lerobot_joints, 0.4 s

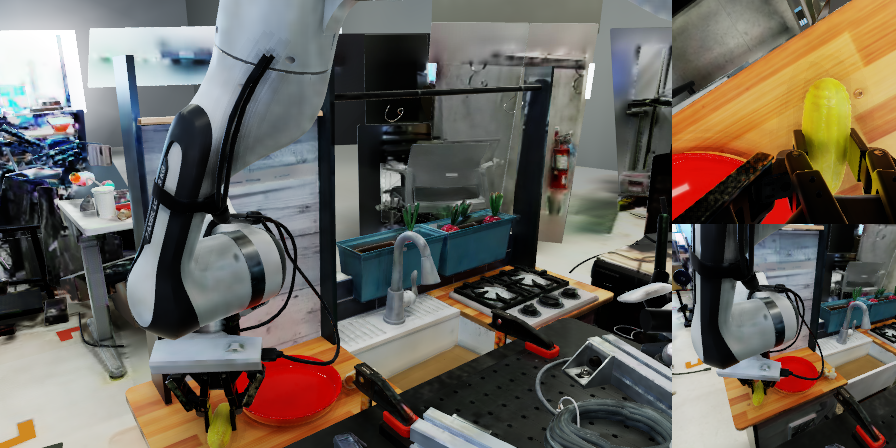R joints 40 60 -12 -101 25 159 38, 531 266 30, -1 -1 -100, 47 88 -1, 32. Camera -82 456 517, 81 -52 -28, -54 -84 0
{"j1.pos": 40.1, "j2.pos": 59.8, "j3.pos": -11.8, "j4.pos": -101.4, "j5.pos": 25.0, "j6.pos": 158.6, "j7.pos": 38.1, "grip.pos": 37}

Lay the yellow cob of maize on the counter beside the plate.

{"j1.pos": 39.4, "j2.pos": 60.7, "j3.pos": -11.2, "j4.pos": -100.2, "j5.pos": 24.3, "j6.pos": 158.8, "j7.pos": 38.0, "grip.pos": 0}
